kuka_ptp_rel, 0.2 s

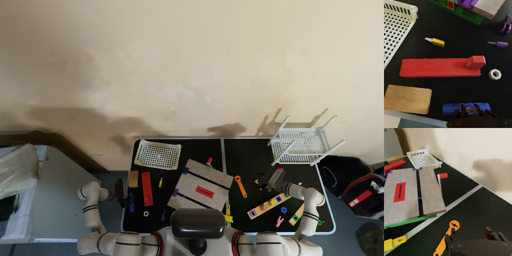R joints 1 88 -65 -80 -96 -86 106, 344 -337 151, 47 52 -71, 78 -63 6, 63. L joints -6 -91 70 72 120 97 -81, 243 380 46, 7 -33 -94, -98 -20 0, 20. Camera -12 21 1329, 50 0 -87, 0 -100 0

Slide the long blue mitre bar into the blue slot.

L: PTP_REL {A1 0.08, A2 -0.08, A3 0.02, A4 0.17, A5 0.01, A6 0.00, A7 -0.08}
L: GRIP(0.0)
